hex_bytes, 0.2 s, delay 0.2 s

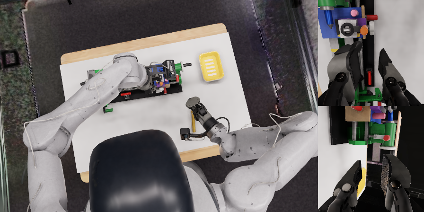R 132 1235 200, -58 29 76, -12 -95 28, 27. L -15 1168 258, 35 94 3, 16 -3 -99, 20. Camera 1361, 0 99 15, 100 0 0

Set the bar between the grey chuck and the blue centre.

7FF7B47D781A6D896AC977AC8457C97DA8837CDD70
